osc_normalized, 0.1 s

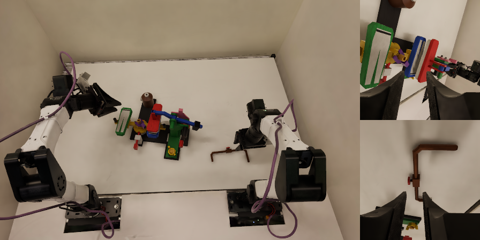R 215 -272 63, 7 0 -100, -99 -9 -7, 23. L 345 216 199, 53 -62 -58, 17 -59 79, 33. Camera -169 -24 945, 51 -1 -86, -4 -100 -1

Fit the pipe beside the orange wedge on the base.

[0.008, 0.000, -0.005, 0.001, -0.008, -0.003, 0.44, 0.000, 0.000, 0.000, 0.000, 0.000, 0.000, 0.19]
